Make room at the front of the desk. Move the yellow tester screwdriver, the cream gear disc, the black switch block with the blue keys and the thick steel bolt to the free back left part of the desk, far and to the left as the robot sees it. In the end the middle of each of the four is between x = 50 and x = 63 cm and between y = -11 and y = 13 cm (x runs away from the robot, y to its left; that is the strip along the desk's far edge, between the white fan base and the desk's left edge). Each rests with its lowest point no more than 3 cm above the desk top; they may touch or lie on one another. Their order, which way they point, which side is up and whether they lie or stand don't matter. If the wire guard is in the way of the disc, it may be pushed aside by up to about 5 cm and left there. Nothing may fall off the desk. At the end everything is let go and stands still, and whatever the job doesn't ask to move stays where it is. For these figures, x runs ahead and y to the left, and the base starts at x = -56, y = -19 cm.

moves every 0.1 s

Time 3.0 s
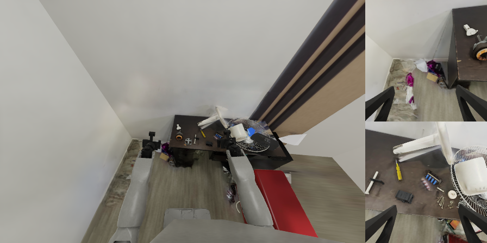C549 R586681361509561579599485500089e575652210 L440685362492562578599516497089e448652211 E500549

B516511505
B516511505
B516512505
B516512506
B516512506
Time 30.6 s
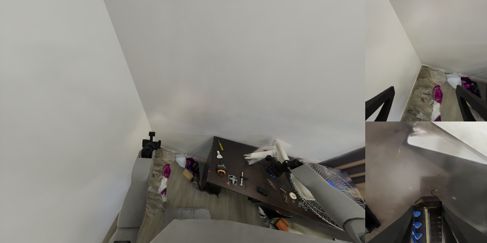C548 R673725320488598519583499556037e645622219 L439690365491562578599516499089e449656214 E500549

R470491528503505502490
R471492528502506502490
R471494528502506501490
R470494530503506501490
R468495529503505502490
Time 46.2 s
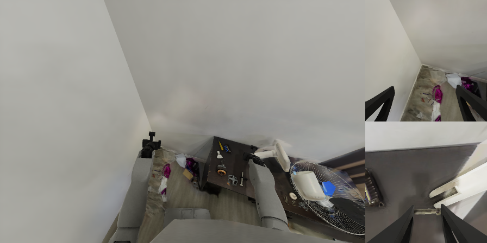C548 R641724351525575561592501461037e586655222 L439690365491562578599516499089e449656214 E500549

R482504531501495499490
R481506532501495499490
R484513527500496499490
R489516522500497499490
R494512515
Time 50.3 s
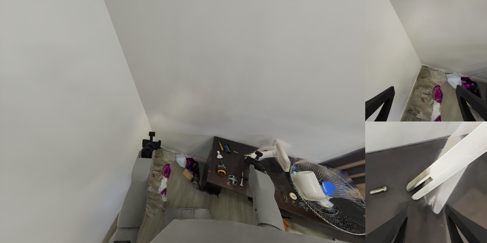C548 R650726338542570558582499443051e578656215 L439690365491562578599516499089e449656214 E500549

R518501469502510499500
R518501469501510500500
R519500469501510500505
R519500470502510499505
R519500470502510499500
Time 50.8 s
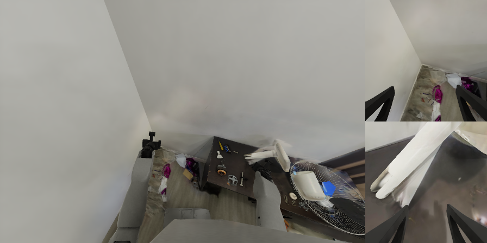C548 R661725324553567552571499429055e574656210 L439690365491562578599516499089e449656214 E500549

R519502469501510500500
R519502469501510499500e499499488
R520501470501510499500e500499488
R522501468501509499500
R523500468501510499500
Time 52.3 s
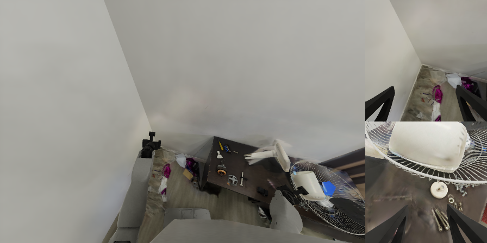C548 R694727281577560522528499404055e575656203 L439690365491562578599516499089e449656214 E500549

R512505490501504500500e510499500
R514506489500505500500e512499500
R515503489500504499500
R512504493
R508506495
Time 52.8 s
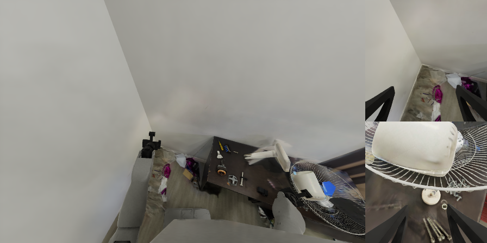C548 R699729277579559518523499403055e579655203 L439690365491562578599516499089e449656214 E500549

R505507498
R506504500500501500500
R507503499
R507504499500502500500
R506504498
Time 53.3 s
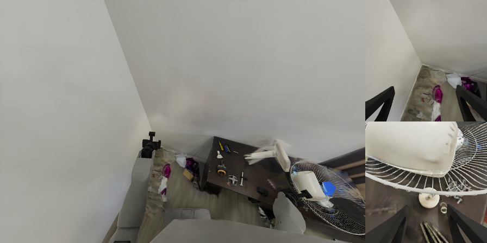C548 R702732276579559517522499402055e581655205 L439690365491562578599516499089e449656214 E500549

R503502499
hold
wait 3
R505504498501500499500
R509509498501499499500
R513514499
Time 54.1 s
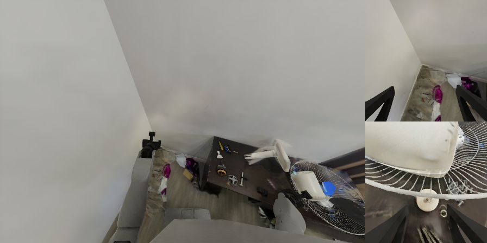C548 R704735276579559518522500402055e584655207 L439690365491562578599516499089e449656214 E500549

R516514501
R515511504
R512509505
R508507504
R505506502
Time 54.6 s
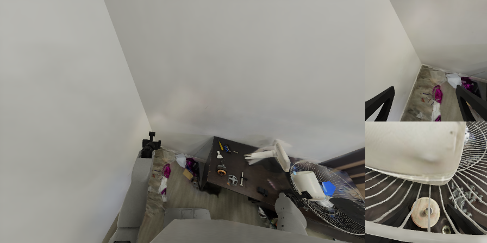C548 R710740276579558518522500402055e590654212 L439690365491562578599516499089e449656214 E500549

R502502501500499500460
R500500501500499500460
R500500501500500500460
R500500501500500500460
R500499501500500500460
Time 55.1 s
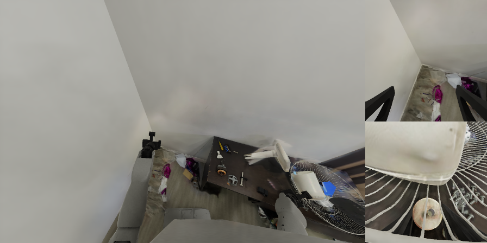C548 R710741277579558518522500402040e590654212 L439690365491562578599516499089e449656214 E500549

R501499500500500500460
R493497499
R487495497
R480490496
R473492493
R470488494
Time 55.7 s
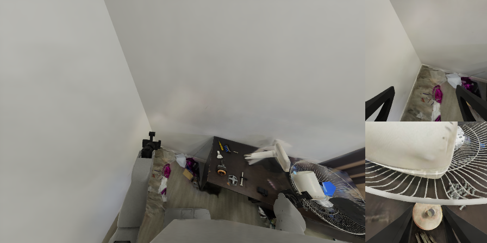C548 R704735276580558518522501402040e584655207 L439690365491562578599516499089e449656214 E500549

R469485495
R474482499
R479483500
R488491499
R494498499
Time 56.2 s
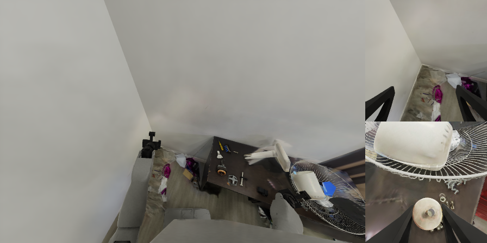C548 R695728275580558519522501402040e575655201 L439690365491562578599516499089e449656214 E500549

R497502499
R498502499
R498501499
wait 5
R494497510500497500490
R488493519500494501490
R484488528500492501490
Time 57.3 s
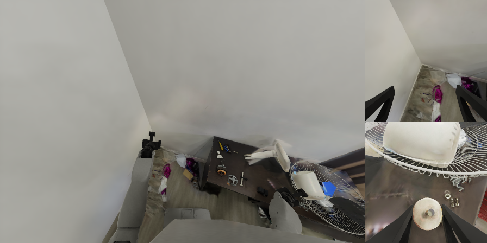C548 R692727279578559522527500404040e574655200 L439690365491562578599516499089e449656214 E500549

R484485530500492501490
R483486531500492501490
R483486531501492500490e506499495
R483487531501491501490e508499495
R486488530500491501490
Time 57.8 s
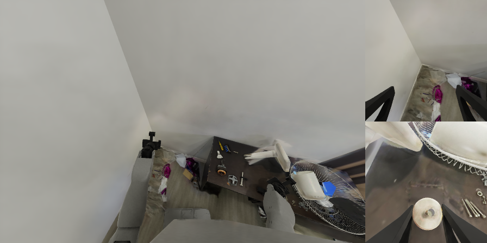C548 R680723296571562534542501409040e574655199 L439690365491562578599516499089e449656214 E500549

R491487528500492500490
R487487532500491500490
R483490534500491500490
R483490536500491500490
R485492535500491501490
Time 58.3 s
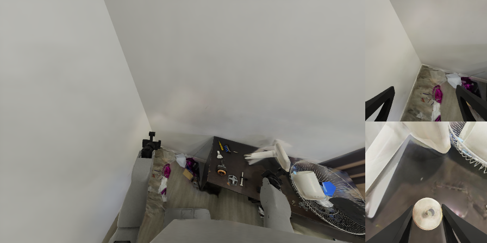C548 R671720310565563543555500417040e577655201 L439690365491562578599516499089e449656214 E500549

R486492534501491500490
R487493534500491500490
R485495533500491501490
R485498533500491501490
R485498533500491500490
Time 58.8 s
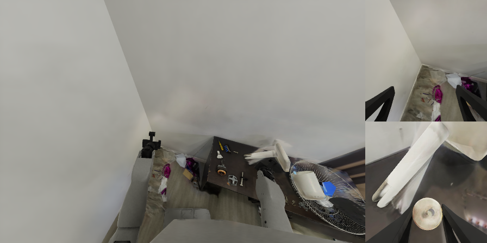C548 R662718326556564552568501427040e580655206 L439690365491562578599516499089e449656214 E500549

R485499533499491500490
R485499534499491500490
R486498534500491500490
R486498534500491500490
R487498533499492500490
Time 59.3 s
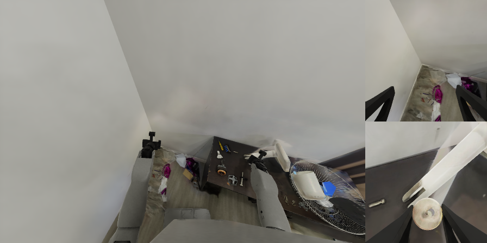C548 R652720342546566559579500439040e585655214 L439690365491562578599516499089e449656214 E500549

R486499533499492501490
R485498535500491501490
R486497535500491500490
R487498534499491500490
R487498534500491500490
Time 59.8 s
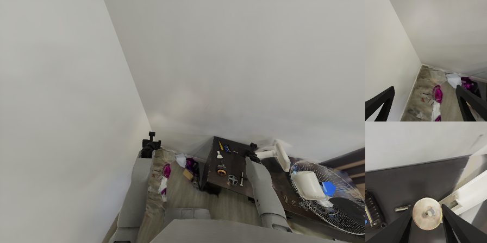C548 R642721358534568565588500453040e588654225 L439690365491562578599516499089e449656214 E500549

R487499534500492500490
R487500534499492500490
R486504533500492500490
R487506533500492500490
R492515526500495500490
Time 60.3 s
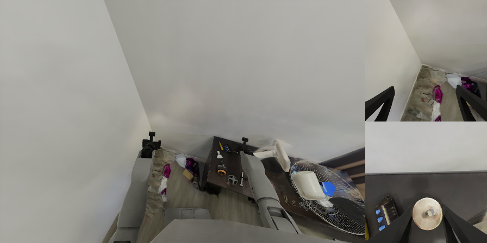C548 R633726373524570568594500466040e591651237 L439690365491562578599516499089e449656214 E500549

R496519520500497500490
R499515512
R500513508
R501514504
R501515503
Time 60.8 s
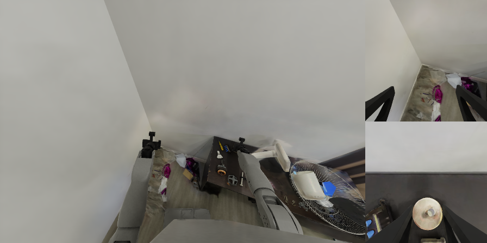C548 R633735377523570568595500468040e591649247 L439690365491562578599516499089e449656214 E500549

R499510504
R498506505
R498502504
R499502504
R499505503
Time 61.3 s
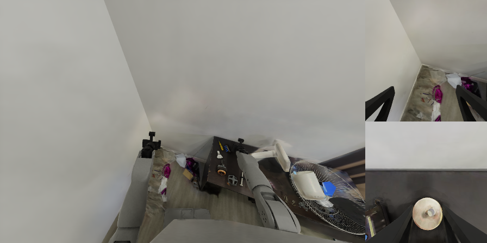C548 R632738378523570568595500468040e590648250 L439690365491562578599516499089e449656214 E500549

R499506503
R498505504
R498503504
R499501503501499500514
R500499502501499500512
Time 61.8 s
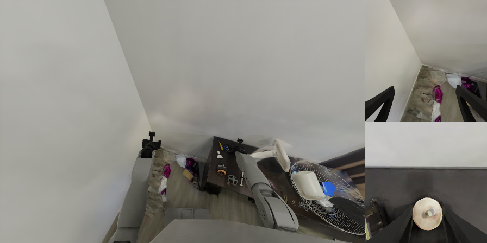C548 R632741378523570568595500468044e590647252 L439690365491562578599516499089e449656214 E500549

R501499501501500500511
R501498501
R501498502
R501499502
R501498501
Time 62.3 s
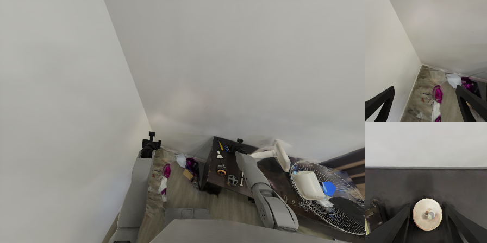C548 R632741378523569568595500469050e590647252 L439690365491562578599516499089e449656214 E500549

hold
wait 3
R499491496
R497482491499500500500
R495477480495500501500
R492478470492500502500
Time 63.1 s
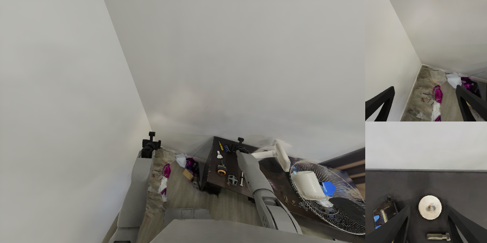C548 R629732375522572566595500469050e590650244 L439690365491562578599516499089e449656214 E500549

R492483471492500503500
R493490476493500503500
R495494481494500502500
R497494489496500501500
R498495491496500501500
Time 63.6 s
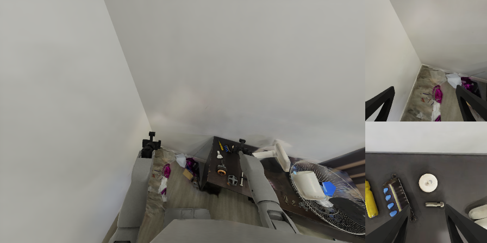C548 R627727365519580557595500469050e590652233 L439690365491562578599516499089e449656214 E500549

R498496491496500501500
R498496493
R498498491497500501500
R498499490496500501500
R499498492497501501500
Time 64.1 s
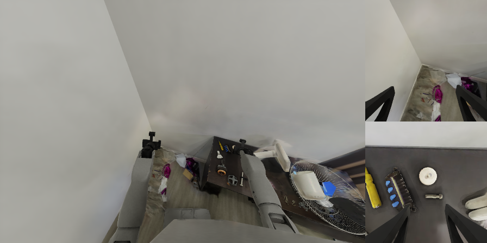C548 R626725362518583553595499470050e590653231 L439690365491562578599516499089e449656214 E500549

R499497495
R499499496e505499496
R497501497e506499498
R499502498
R502500499
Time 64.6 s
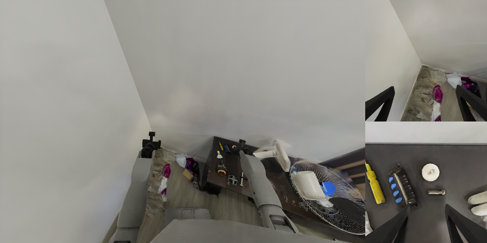C548 R624725361517584552595501469050e591653230 L439690365491562578599516499089e449656214 E500549

R503499500
R503500500
R502500500
hold
hold
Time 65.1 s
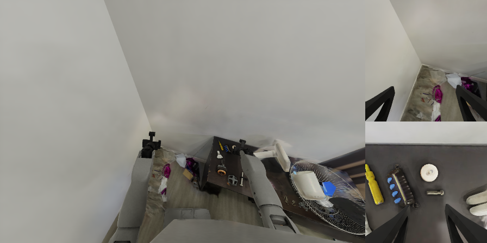C548 R624725361517584552595500469050e591653230 L439690365491562578599516499089e449656214 E500549

hold
hold
hold
hold
hold
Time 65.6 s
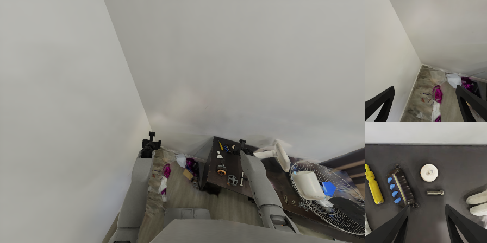C548 R624725361517584552595500469050e591653230 L439690365491562578599516499089e449656214 E500549

hold
hold
hold
hold
hold
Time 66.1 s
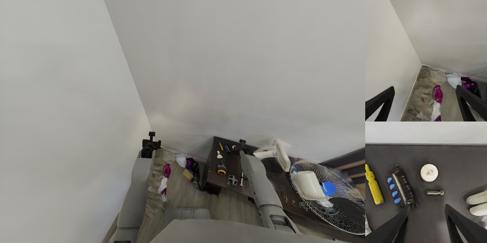C548 R624725361517584552595500469050e591653230 L439690365491562578599516499089e449656214 E500549

done
